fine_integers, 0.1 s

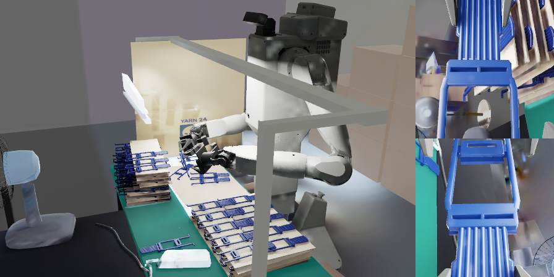R 472 -54 240, 61 78 -18, 40 -10 91, 38. L 469 50 250, 52 -79 -31, -39 10 -92, 75. Camera 950 1645 960, -31 -89 -34, -94 33 0
47158,-5419,24009,11405,19756,18893,3761,46932,5035,24990,-10003,21838,-17299,7505

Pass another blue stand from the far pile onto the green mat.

47159,-5425,24021,11417,19735,18907,1186,47549,4192,24680,-10088,21789,-17355,7676
